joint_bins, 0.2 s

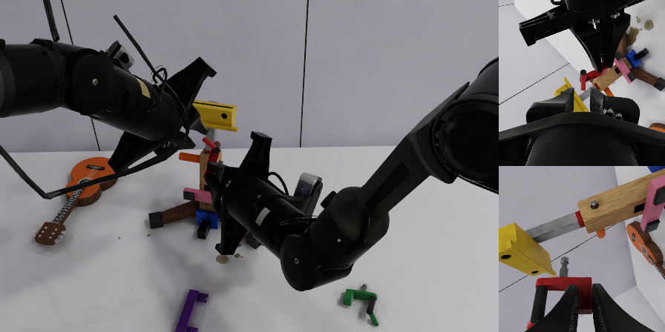R joints 48 111 -42 23 -58 104, 375 -3 164, 87 47 -17, -35 33 -88, 10. L joints -37 93 -68 -4 22 -62, 369 25 237, 55 -46 -70, -27 69 -67, 18. Camera -181 -3 618, 78 -6 -62, -8 -100 0

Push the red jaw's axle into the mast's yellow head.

128 128 128 128 128 128 0 129 134 127 125 124 131 42
